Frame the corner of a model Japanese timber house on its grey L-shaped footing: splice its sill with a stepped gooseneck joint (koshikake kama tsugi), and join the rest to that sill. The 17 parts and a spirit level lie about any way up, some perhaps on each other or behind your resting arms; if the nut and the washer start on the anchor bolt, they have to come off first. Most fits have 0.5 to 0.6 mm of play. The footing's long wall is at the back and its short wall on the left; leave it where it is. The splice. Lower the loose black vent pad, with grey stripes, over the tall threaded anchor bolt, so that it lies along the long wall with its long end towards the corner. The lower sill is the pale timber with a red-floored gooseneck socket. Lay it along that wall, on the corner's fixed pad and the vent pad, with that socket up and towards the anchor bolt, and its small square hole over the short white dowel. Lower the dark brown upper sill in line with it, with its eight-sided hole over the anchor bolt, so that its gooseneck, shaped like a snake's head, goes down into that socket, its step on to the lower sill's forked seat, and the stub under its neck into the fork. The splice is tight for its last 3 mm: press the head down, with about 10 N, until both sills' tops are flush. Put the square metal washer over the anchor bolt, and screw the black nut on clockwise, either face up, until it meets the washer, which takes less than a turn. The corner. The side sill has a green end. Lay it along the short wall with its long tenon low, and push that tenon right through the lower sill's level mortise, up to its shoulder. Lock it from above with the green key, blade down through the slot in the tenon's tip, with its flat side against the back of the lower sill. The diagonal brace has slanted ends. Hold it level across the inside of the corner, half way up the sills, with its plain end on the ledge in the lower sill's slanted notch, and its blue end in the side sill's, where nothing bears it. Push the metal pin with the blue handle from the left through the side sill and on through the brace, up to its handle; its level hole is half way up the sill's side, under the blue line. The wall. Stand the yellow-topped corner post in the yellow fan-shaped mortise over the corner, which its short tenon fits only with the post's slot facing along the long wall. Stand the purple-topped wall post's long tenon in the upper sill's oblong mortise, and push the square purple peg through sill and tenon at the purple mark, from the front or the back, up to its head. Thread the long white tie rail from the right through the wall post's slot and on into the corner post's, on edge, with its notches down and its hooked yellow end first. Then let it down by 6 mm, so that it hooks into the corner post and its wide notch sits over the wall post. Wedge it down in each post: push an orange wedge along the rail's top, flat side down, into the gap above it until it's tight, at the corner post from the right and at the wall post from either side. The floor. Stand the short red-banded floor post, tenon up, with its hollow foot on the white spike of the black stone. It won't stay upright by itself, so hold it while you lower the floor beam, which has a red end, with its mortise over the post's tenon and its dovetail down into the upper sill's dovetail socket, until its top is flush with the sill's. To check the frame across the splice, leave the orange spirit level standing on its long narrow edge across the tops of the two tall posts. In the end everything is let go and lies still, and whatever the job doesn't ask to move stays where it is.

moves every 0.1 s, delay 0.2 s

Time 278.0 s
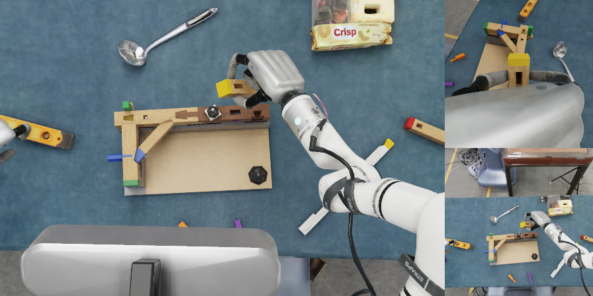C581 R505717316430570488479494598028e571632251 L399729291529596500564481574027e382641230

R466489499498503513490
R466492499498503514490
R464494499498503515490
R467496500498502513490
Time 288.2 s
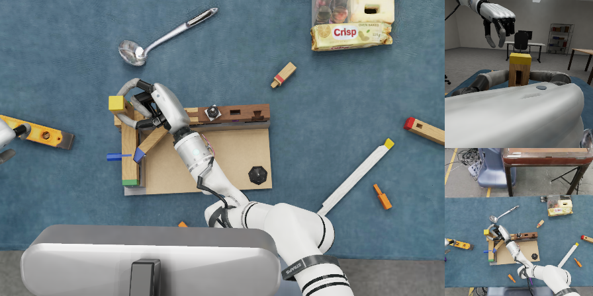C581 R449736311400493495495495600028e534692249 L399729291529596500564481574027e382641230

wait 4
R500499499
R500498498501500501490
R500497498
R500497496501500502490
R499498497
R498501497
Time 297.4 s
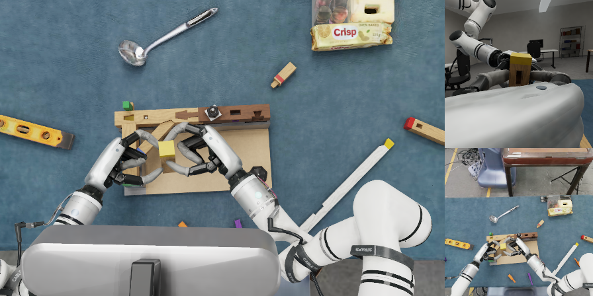C581 R475720285402485488486509599029e566676255 L470727284599510513486517598038e389665241

L503500501500500500494
L502500501500499500489
L502500500500500500491
L501500500500500500471
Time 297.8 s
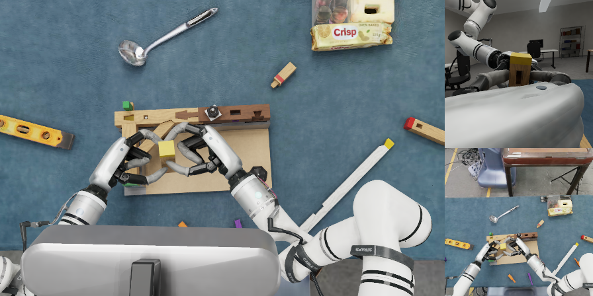C581 R475720285402485488486509599029e566676255 L472727284599509513485517597032e390666242

L500500501500500500475
L499500501500500500478
L499500500500500500478
L499500500500500500478
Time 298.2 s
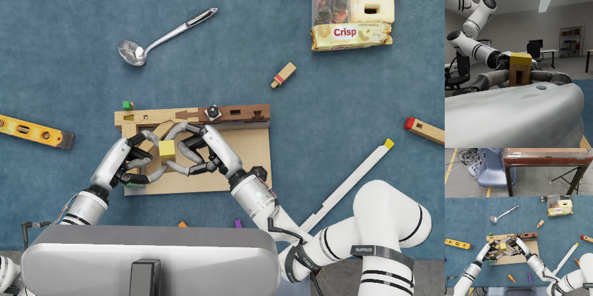C581 R475720285402484488486509599029e566676255 L472727284599509513486517597027e390666242

hold
hold
hold
hold
R499501499500500500514
R499501499500500500505
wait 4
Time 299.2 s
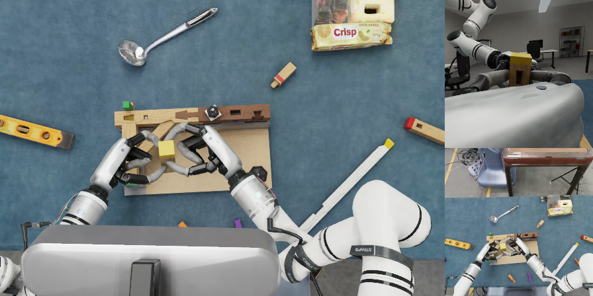C581 R475720285402484488486509599029e566676255 L472727284599509513486518597027e390666242

R501500500500500500515
R502500500500500500515
R507501501499500500508
R513502502
R518502505
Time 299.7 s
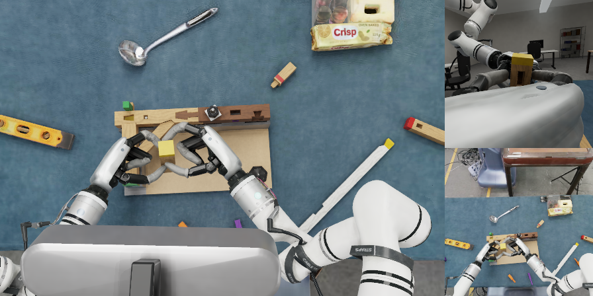C581 R475720284402484487486510599036e567676254 L472727284599509513486517597027e390666242

R517502506
R515502506
R513501505
R513501505
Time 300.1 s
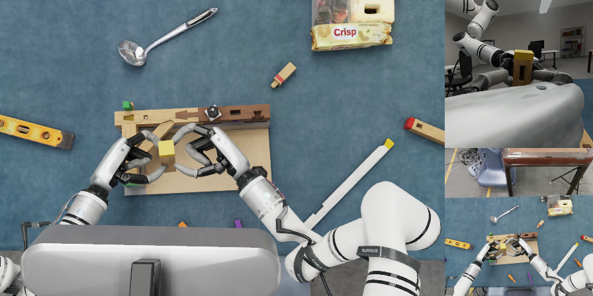C581 R480721284402483487485511598037e569675254 L472727284599509513486517597027e390666242

R512501505
R512501506
R512501506
R510500505
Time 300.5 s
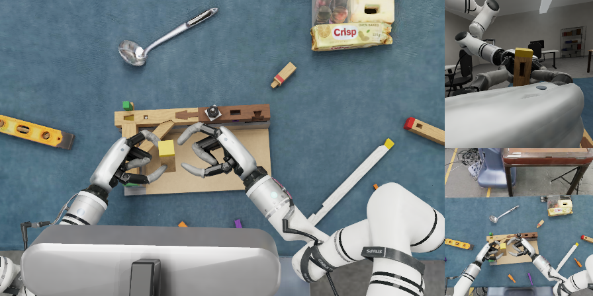C581 R483722284402483487485511598037e571674253 L472727284599509513486517597027e390666242

R506500504
R504499504
R504499504
R504499504
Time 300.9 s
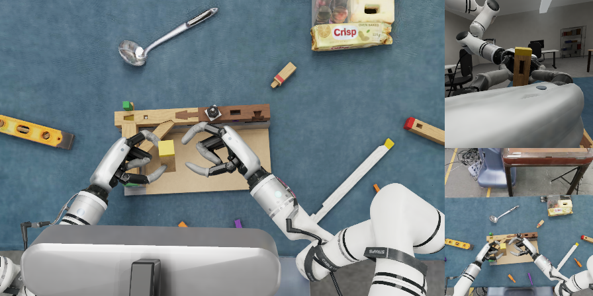C581 R485722285402484487485511598037e572674253 L472727284599509513486517597027e390666242

R504499504
R503500503
R503500502
R502500502
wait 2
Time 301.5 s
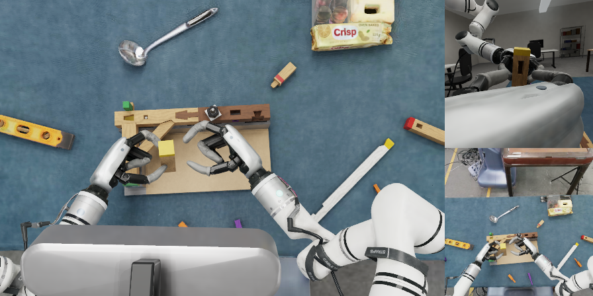C581 R485722285402484488486510598037e573673253 L472727284599509513486517597027e390666242

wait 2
R509500501503499496500 L494503507501501500490
R517501501505498493500 L488507514502501499490
R525502501506497490500 L480511521504502500490
R529503500507496488500 L478513523505503499490
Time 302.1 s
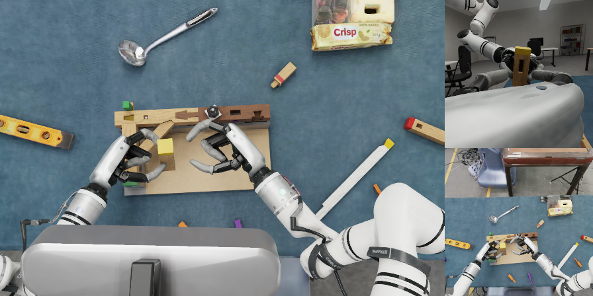C581 R488722286402488487486508599037e574672253 L471727286599507513486517598027e390666242

R527503501507496489500 L478513522505502500490
R526503500507496489500 L479514521505502500490
R528504501507496488500 L479514522505503499490
R528504501507496489500 L479514522505503500490
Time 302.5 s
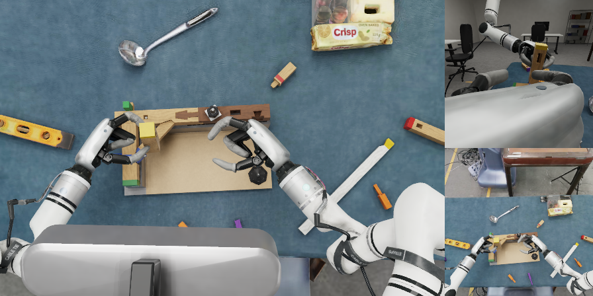C581 R498723287402504482482501598037e578664252 L462731295599504511489512599027e388666240

R528503501507496489500 L479514521505503500490
R530503501507496488500 L479515522505503500490
R528503502507497489500 L480515520504503500490
R530503501508496488500 L487510514503502500490
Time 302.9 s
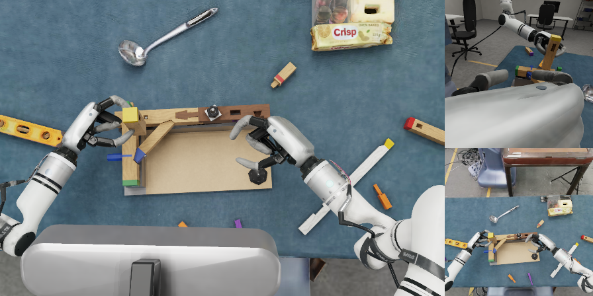C581 R511724288405523477475493597037e582656250 L452736306600500508492505600027e389673239

R534503501509495486500 L492507508503502501490
R527502502506497489500 L496504504
R526503501506497489500 L497504503
R531504500508495487500 L497503503
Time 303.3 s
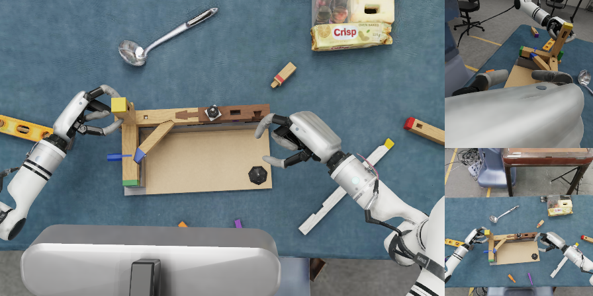C581 R522725289411539476469488594037e584651248 L448739310600500506494502600027e392677240

R526502501507496490500 L498502502
R526502501507496490500 L499502501
R531503501508495487500 L500502501501501500490
R527503502506497489500
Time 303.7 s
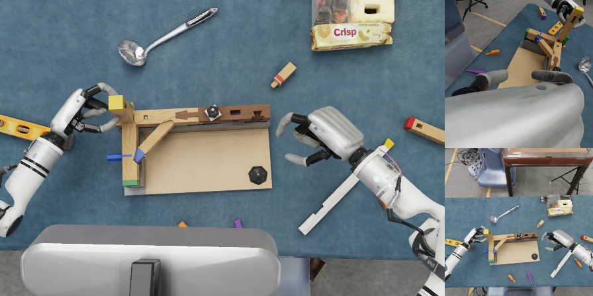C581 R534726289420556476461483591037e586647246 L446740311600500506494501600027e392679240

R526502501506497490500
R532503500508496487500
R527503501507497489500
R526503501506496490500
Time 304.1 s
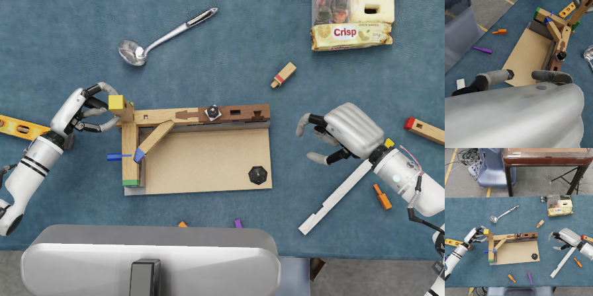C581 R546727290433571480454481587037e588645244 L446740312600500505495500600027e393680240

R531503500508495488500
R527502501507497490500
R526503500506497490500
R531503501508496487500
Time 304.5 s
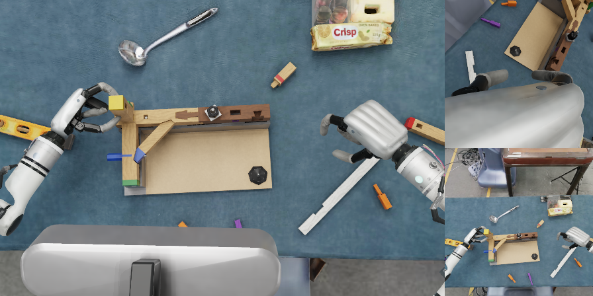C581 R557728291444582484447480582037e590644242 L446740311600500505495500600027e393680240

R527503501506497489500
R521502500505497492500
R520502500505497492500
R519503500504497492500
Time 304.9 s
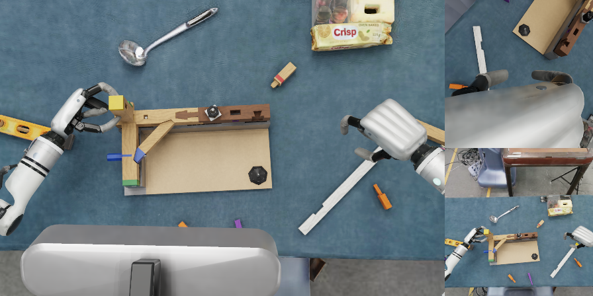C581 R567729292458590491440480578037e592644240 L446740311600500505495500600027e393680240

R515502499503497494500
R512502499503498495500
R510502499502499496500
R508502499502499497500
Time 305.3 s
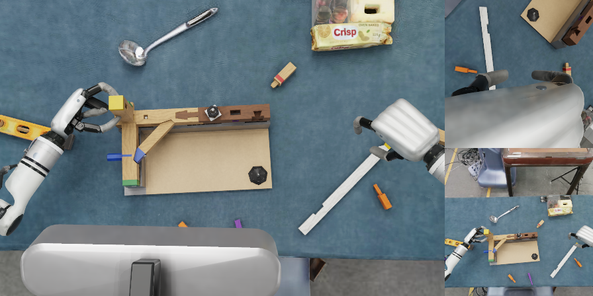C581 R574729293465594494436481575037e593644239 L446740311600500505495500600027e393680240

R508502500502499497500
R507502499501499497500
R506502499501498497500
R505502499501498497500
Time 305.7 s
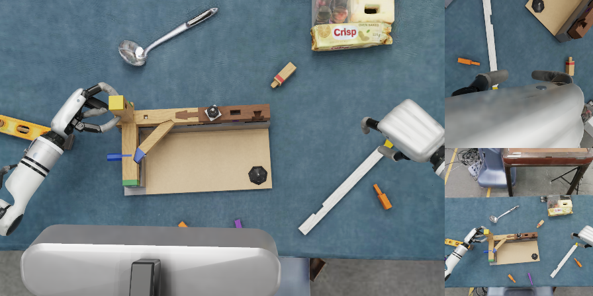C581 R577729293470595497435482574037e594645238 L446740311600500505495500600027e393680240

R502502499
R499503498
R499502498
R499502498
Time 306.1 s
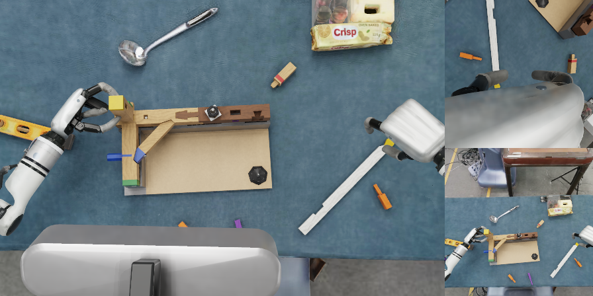C581 R579730293473596498433483572037e594645238 L446740311600500505495500600027e393680240

R499502498
R499502499
R499502499
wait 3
L500501499
L500503498
L499504498
L499504499
L500504500
L500504500
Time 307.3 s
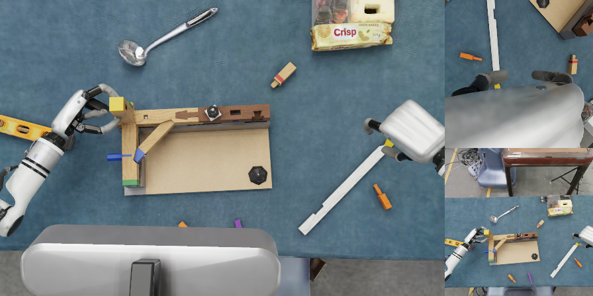C581 R579730293473596498433483572037e594645238 L446741311600500505495500600027e393681239

L500505500
L499505500
L500506500
L500506500
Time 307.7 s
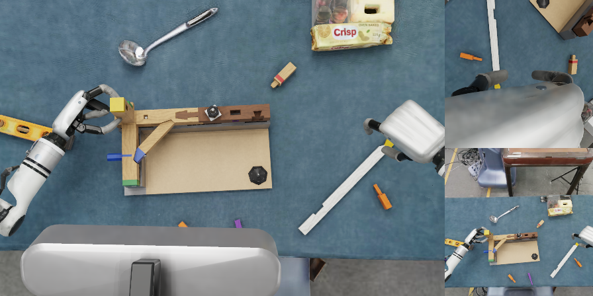C581 R579730293473596498433483572037e594645238 L446743311600500505495500600027e394683239

L500504500
L499503500
hold
hold
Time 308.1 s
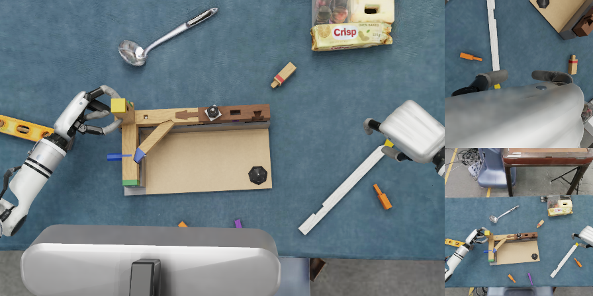C581 R579730293473596498433483572037e594645238 L446745311600500505495500600027e395684239

hold
hold
L500501500500499500514
L500501500500499500506
L500501500499499500505
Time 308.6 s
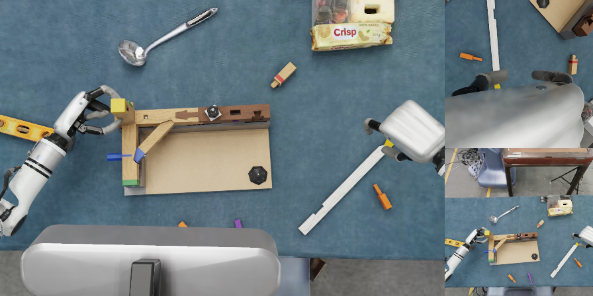C581 R579730293473596498433483572037e594645238 L446745311600500505495500600027e395685239

hold
hold
hold
L499501500500500500516
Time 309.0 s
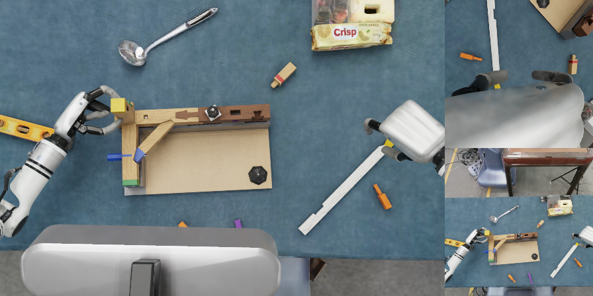C581 R579730293473596498433483572037e594645238 L446745311600499506494500600028e395685238

L498501500500500500515
L498499499500500500510
L499498499
L499497500
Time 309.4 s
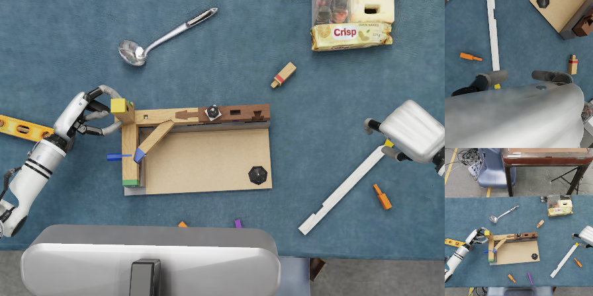C581 R579730293473596498433483572037e594645238 L446745311600500506494501600037e395685238

L500497501
L500497501
L500497501
L500498500
L500498500
hold
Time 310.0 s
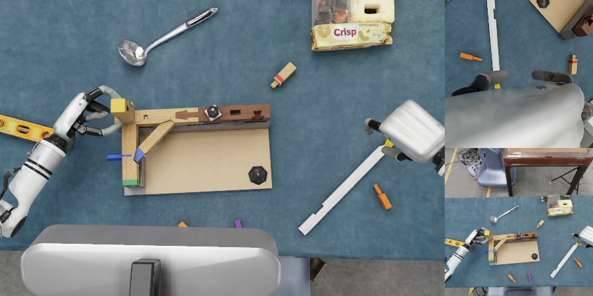C581 R579730293473596497433483572037e594645238 L446745311600500506494501600037e395684238

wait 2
L498497500
L496494500
L491485500
L486478500
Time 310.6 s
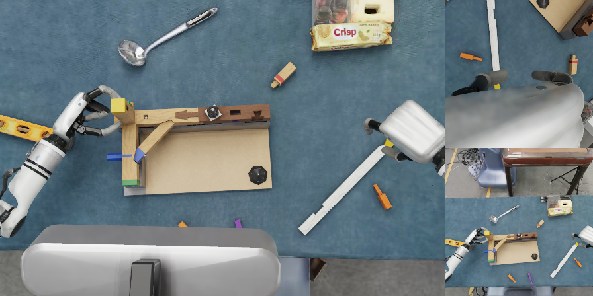C581 R579730293473596497433483572037e594645238 L445744311600500506494501600037e394683238

L477482497499499505512
L473490493498498510512
L469502491496497514508
L466509490495496516500
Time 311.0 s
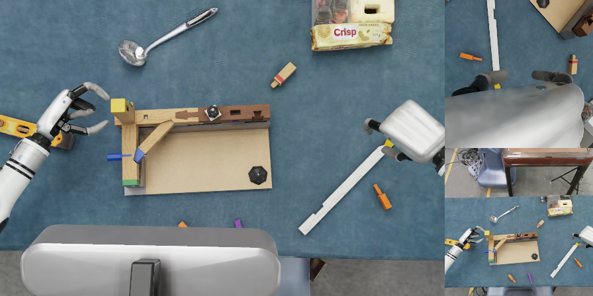C581 R579730293473596497433483572037e594645238 L438737310600504507493501600043e389674238

L477509492496497511500
L477509492496497511500
L472512489495496515500
L476508493496496512500
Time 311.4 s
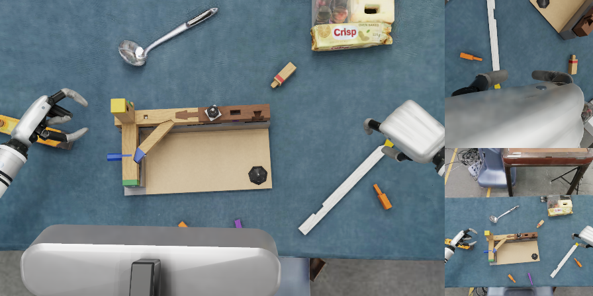C581 R579730293473596497433483572037e594645238 L428740306597523510489504599046e385663236

L478508492496497511500
L474512490495497515500
L478508493496497511500
L479507492497497511500
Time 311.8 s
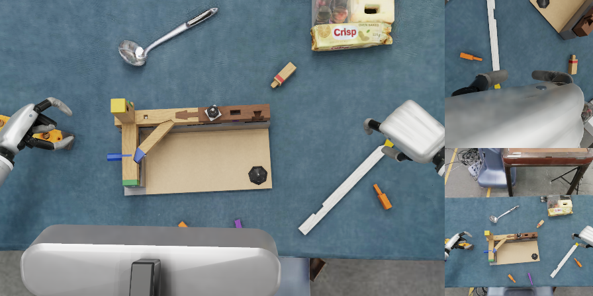C581 R579730293473596497433483572037e594645238 L416745302588545513482508598046e383655235

L473511490496496515500
L478508492496496510500
L479508493496497510500
L473511490496497515500
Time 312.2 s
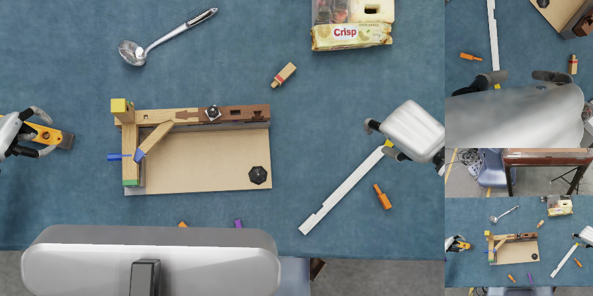C581 R579730293473596497433483572037e594645238 L406748299579559514476509597046e383650234

L478508492496496511500
L480508492496496510500
L474510491496497515500
L479508492497497511500
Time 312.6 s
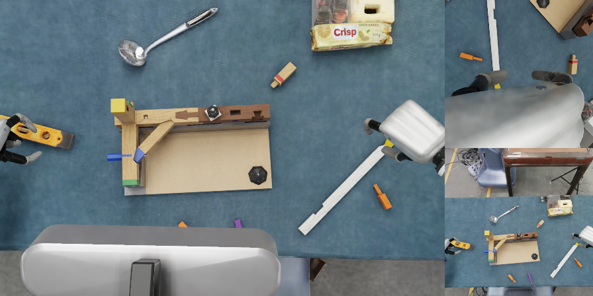C581 R579730293473596497433483572037e594645238 L398751296568572514471509595046e384647234

L479507493497496510500
L473510491496496515500
L480508493497497511500
L482509492496497510500
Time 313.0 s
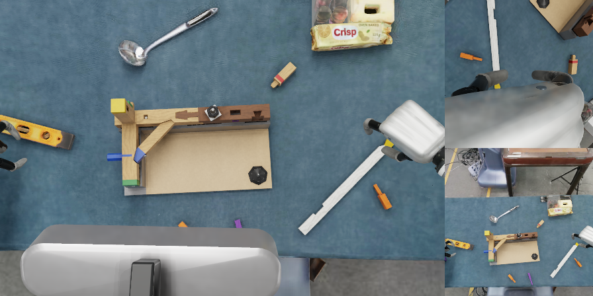C581 R579730293473596497433483572037e594645238 L386755291549586512464507593046e386646237

L474512490495497514500
L481509492497497510500
L481509492497497511500
L476511491496497514500
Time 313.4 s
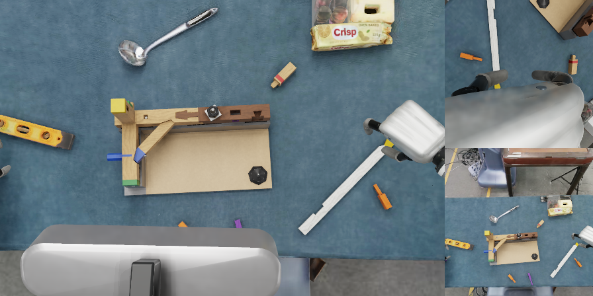C581 R579730293473596497433483572038e594645238 L377759288535593509459506591046e389647240

L482509492497497510500
L484507494498497509500
L483507495498498510500
L485507495497498509500
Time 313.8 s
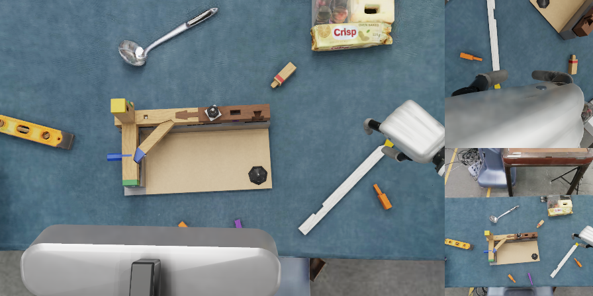C581 R579730293473596497433483572038e594645238 L370762285520598506455504589046e391651243

L488506497498498507500
L491504498499499505500
L493504497499499504500
L493503498499499504500
